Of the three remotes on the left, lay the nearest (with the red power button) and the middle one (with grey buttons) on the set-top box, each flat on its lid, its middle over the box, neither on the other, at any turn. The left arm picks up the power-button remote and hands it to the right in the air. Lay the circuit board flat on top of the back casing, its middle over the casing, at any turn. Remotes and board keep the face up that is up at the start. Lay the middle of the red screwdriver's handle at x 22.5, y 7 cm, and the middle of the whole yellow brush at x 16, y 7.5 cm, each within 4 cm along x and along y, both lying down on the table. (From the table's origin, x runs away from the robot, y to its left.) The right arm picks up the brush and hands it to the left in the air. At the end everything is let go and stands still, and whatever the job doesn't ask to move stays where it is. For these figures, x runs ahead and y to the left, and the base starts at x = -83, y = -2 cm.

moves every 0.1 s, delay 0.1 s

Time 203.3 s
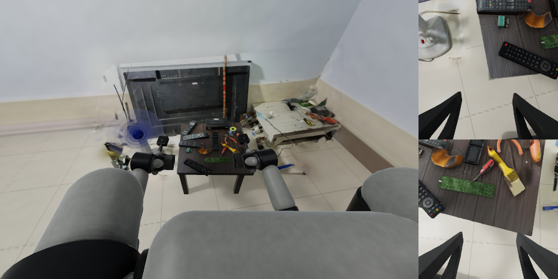C546 R537648361486579560597500523060e561610255 L449649358509579560599499486059e445606249

B519495498
B519495498
B519495498
B518495498
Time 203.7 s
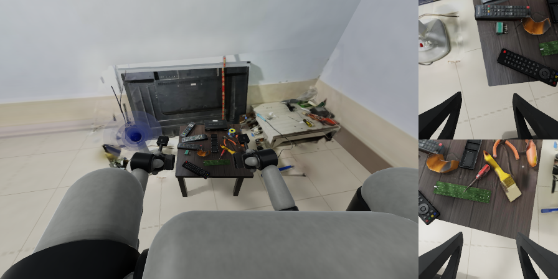C545 R541643365486579560597500523060e565605259 L453644362509579560599499486059e449601252

B518495498
B518495497
B518495497
B519496498
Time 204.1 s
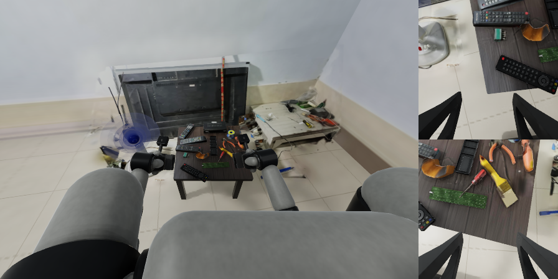C546 R540649359486579560597500523060e563611252 L452650356509579560599499485059e447607247

B519496498
B519496498
B518495498
B518495498
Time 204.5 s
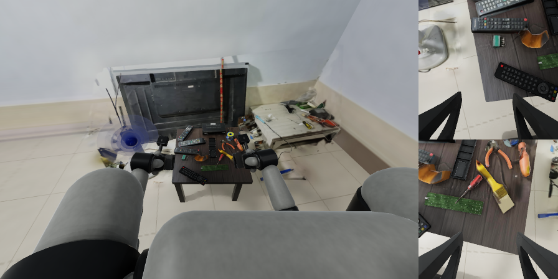C546 R540648360487579560598500522060e562610253 L452649358510579560599499485059e446606248

B518495497
B514496498
B509497499
hold
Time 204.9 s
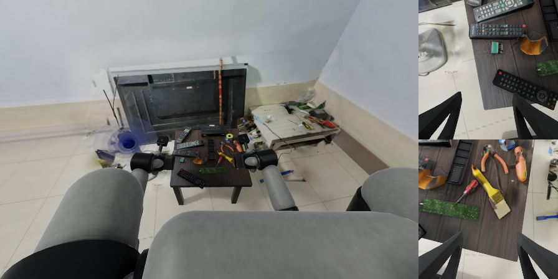C545 R539648361486579560597500523060e563610254 L451648358509579560599499486059e447605248

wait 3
B506500496
B510501493
B515502491
B518503490
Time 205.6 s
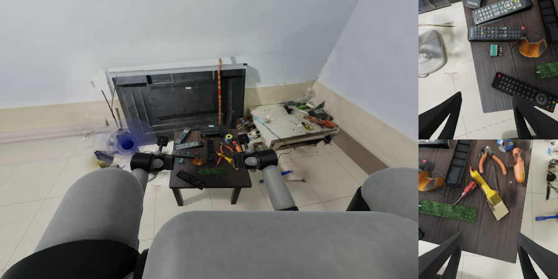C546 R539647361487579560597500522060e561609254 L450648359510579560599499485059e445604249

B518503489
B519504489
B518504489
B518505489
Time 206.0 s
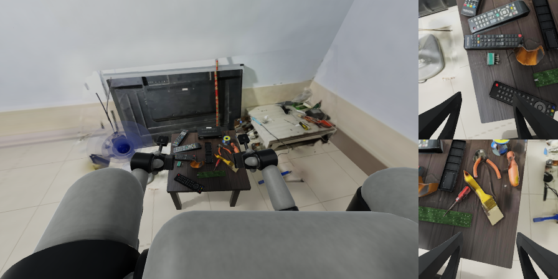C545 R537646362486579560597500523060e561608256 L449647359509579560599499486059e445604250

B518505489
B518505490
B518505490
B518505489
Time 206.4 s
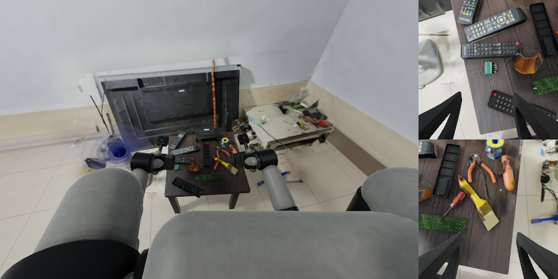C546 R539648362486579560597500524060e563610255 L450649358509579560599499487059e447605248

B518505489
B518505489
B519505490
B519505490
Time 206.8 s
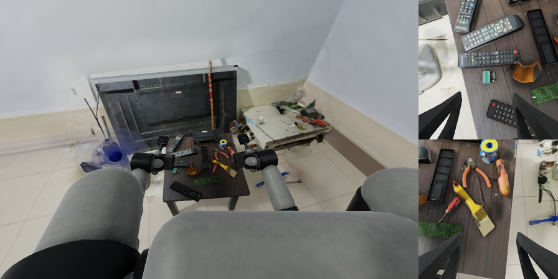C546 R540649364486579560597500523060e564610258 L452649362509579560599499486059e447606252

B519505489
B518505489
B518504489
B518504490
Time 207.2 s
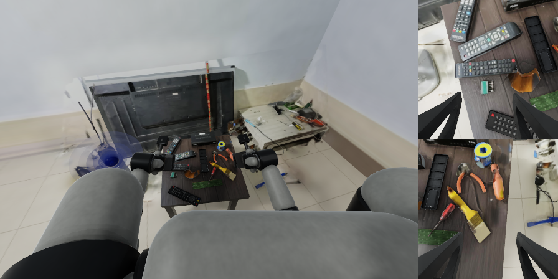C545 R540647363486579560597500523060e564609256 L452647360509579560599499486059e447604251

B518504489
B518505489
B518505489
B518505489
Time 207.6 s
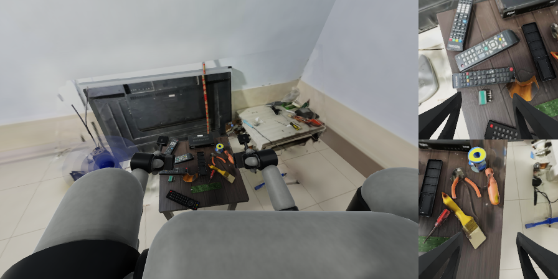C546 R542645360486579560597500523060e565606254 L453645358509579560599499485059e448602248

B518505490
B518505490
B518505490
B518505489
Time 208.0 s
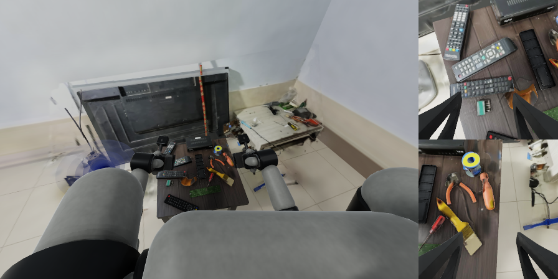C546 R537649362486579560597500523060e560611255 L449650359509579560599499486059e444607249

B518505489
B518504489
B518504489
B518504489
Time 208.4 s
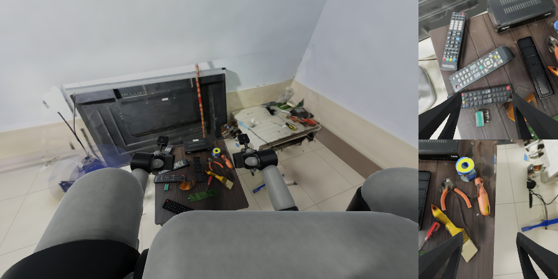C545 R540647362486579560597500523060e564608256 L452647360509579560599499486059e447604250

B518504489
B518504490
B519504490
B519504490
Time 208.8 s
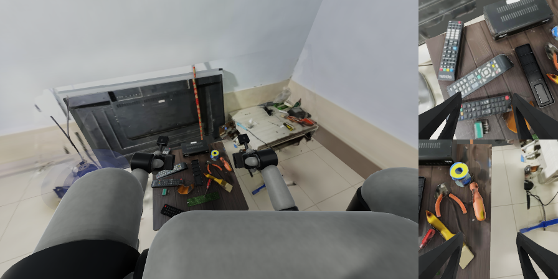C546 R538648360486579560597500523060e561610254 L449648358509579560599499486059e445605248

B519503489
B519503489
B518503489
B518503489
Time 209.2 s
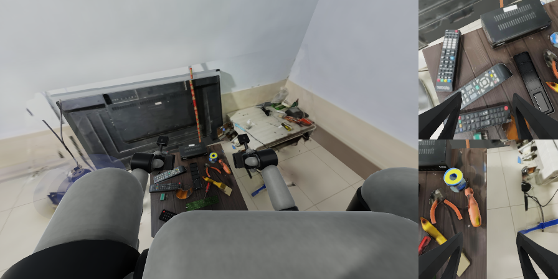C545 R540646364486579560597500523060e564608257 L452647361509579560599499486059e448604251

B518503489
B518503490
B519503490
B519503489
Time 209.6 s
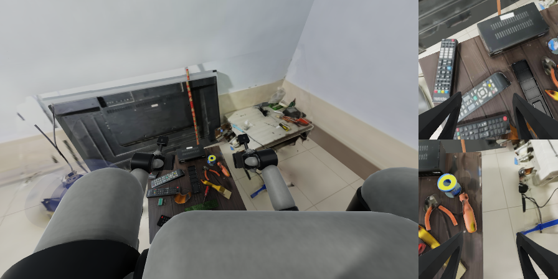C545 R540648362486579560597500523060e563610255 L452649359509579560599499486059e447606250

B519502489
B519502489
B519502490
B519503490
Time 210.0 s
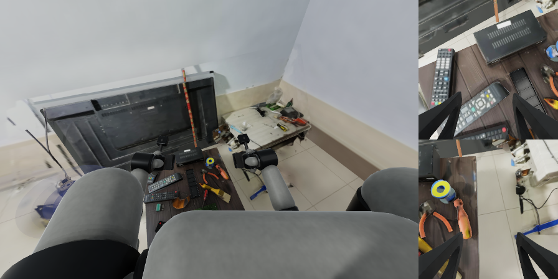C545 R540648365485579560597500525060e565610259 L452649361508579560599499487059e449606251

B514502493
B509501496
hold
hold
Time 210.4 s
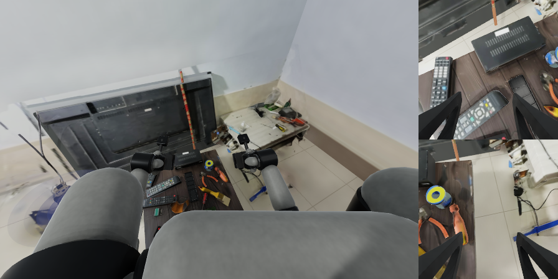C545 R542648360486579560597500523060e566610253 L453649356509579560599499486059e449606246

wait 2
L497506496499508500500
L494513492498515501500
L490517489497517502500
L490521487496517502500
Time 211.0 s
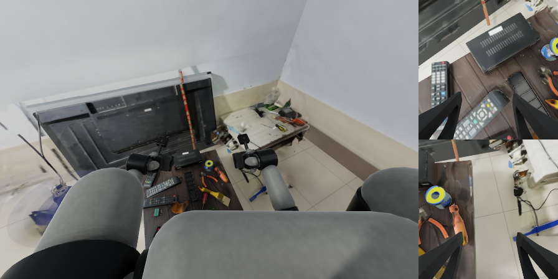C545 R541648359486579560597500523060e566610253 L452650356517579558596500473059e442602245

L492521487497518502500
L492522486497518502500
L489522486496517503500
L490522486496517503500
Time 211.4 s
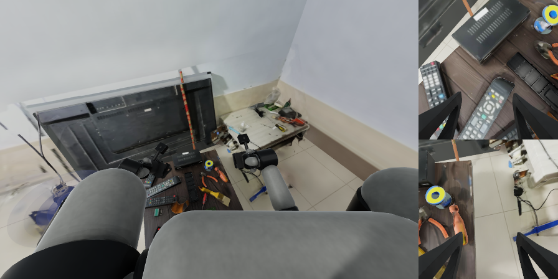C545 R541648359486579560597500523060e566610253 L450658351530581550586499450059e431594245

L491520488497518503500
L489516492499518503500
L488517492498517503500
L489519490498517503500
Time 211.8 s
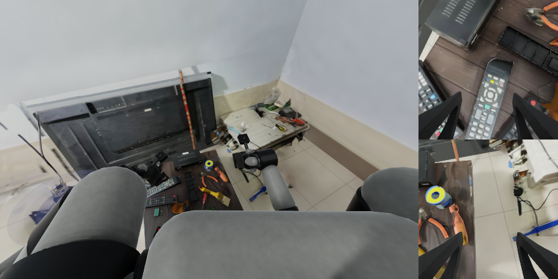C545 R541648359486579560597500523060e566610253 L447666346539584538571499430059e426589246

L492518492499515503500
L493515494499512502500
L495512496499510501500
L496508498500507501500
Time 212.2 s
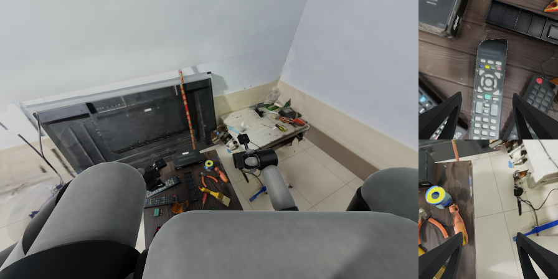C545 R541648359486579560597500523060e566610253 L443673342543586528556500417059e425586249

L500507500500503501500
L503508500
L503509500500501500500
L502508500
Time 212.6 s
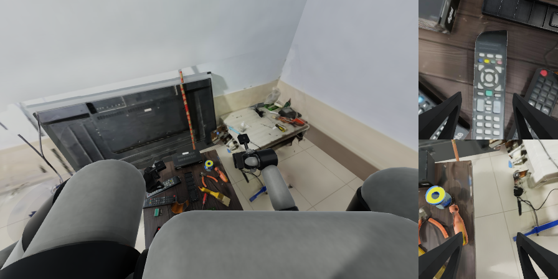C545 R541648359486579560597500523060e566610253 L442676342543586526552500415059e425587251

L501508501500502500500
L502506501
L503503501
L503501501
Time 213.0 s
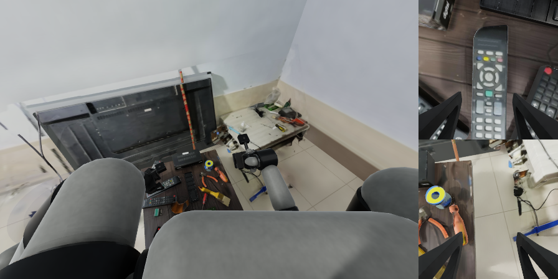C545 R541648359486579560597500523060e566610253 L442679342543586526551500414059e427588252

L502501501
L502501500
L502501500
hold
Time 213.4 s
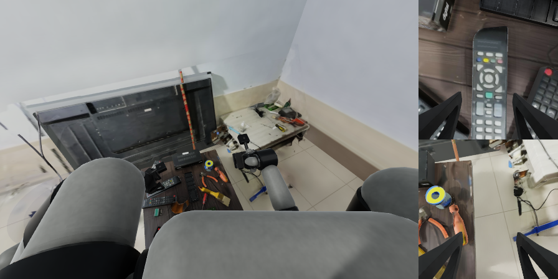C545 R541648359486579560597500523060e566610253 L442679342543586526551500414059e427588252

hold
hold
hold
L500506499
L500511498
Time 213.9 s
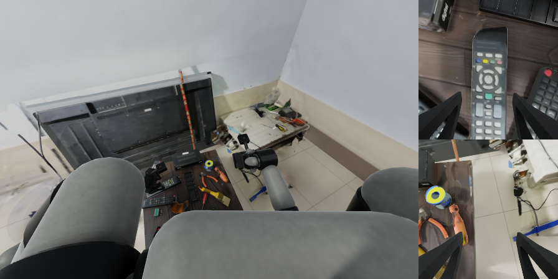C545 R541648359486579560597500523060e566610253 L443679342543586526550500414059e427588253

L501512498
L501508499
L500505502
L500505502
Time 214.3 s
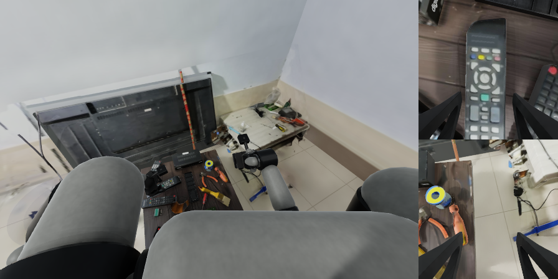C545 R541648359486579560597500523060e566610253 L443684341544586525550500414059e429590254

L501506501
L501504501
L500504501
L500504502
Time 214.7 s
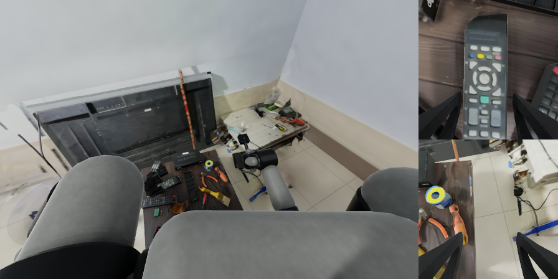C545 R541648359486579560597500523060e566610253 L443686341544586525550500413059e430591255

L500503501
hold
hold
hold
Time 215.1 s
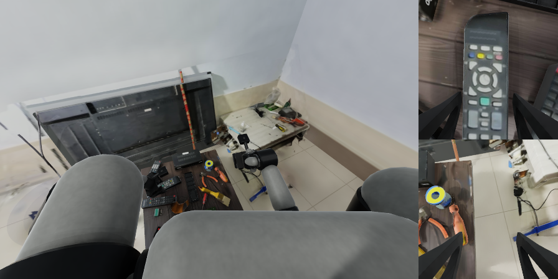C545 R541648359486579560597500523060e566610253 L443687341544586525550500413059e431592255

hold
L499500501500499500494
L500500501500499500494
L500499500500499500488
L499499500500500500488
L498501499499500500488
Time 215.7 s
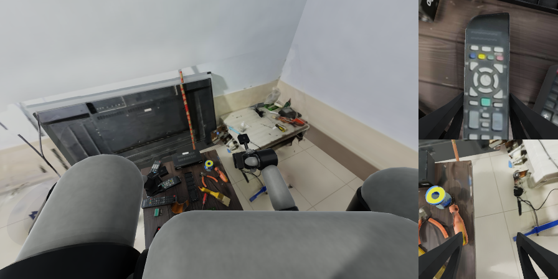C545 R541648359486579560597500523060e566610253 L443687341544586525550500414047e431592255

L500500499499500500488
L500499500500500500494
L500500500500500500494
L500501499499500500494
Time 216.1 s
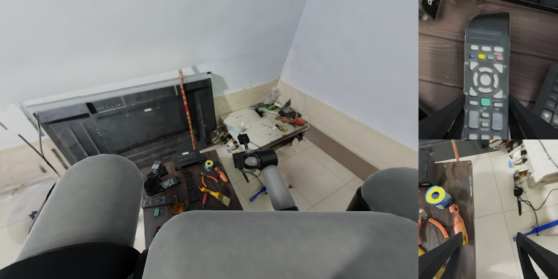C545 R541648359486579560597500523060e566610253 L443687341543586525551500414045e431591255

L501500500500500500504
L501499500
hold
L499501498
hold
L500491499
L500481500
L501472506500495500500
L502469509500490500500
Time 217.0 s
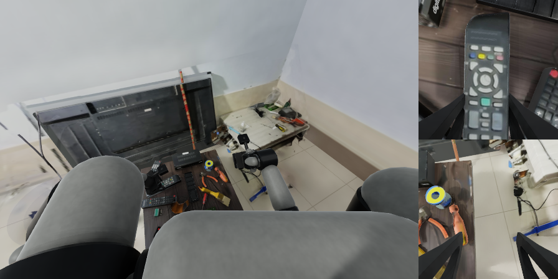C545 R541648359486579560597500523060e566610253 L444682341543587525552499415045e429590254

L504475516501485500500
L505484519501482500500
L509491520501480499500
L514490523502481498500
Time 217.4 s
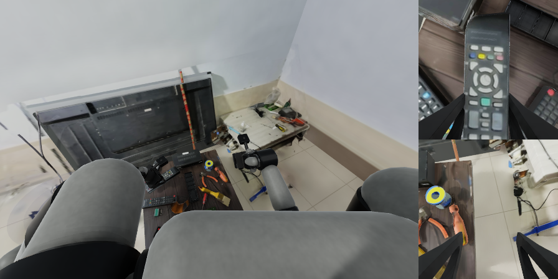C545 R541648359486579560597500523060e566610253 L444675347535588533570499428045e428590252

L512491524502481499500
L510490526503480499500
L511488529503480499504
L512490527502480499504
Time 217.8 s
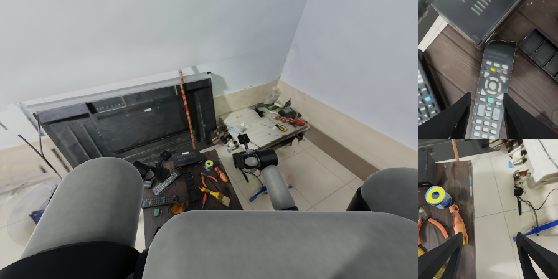C545 R541648359486579560597500523060e566610253 L448674354524588541587499451037e436596254

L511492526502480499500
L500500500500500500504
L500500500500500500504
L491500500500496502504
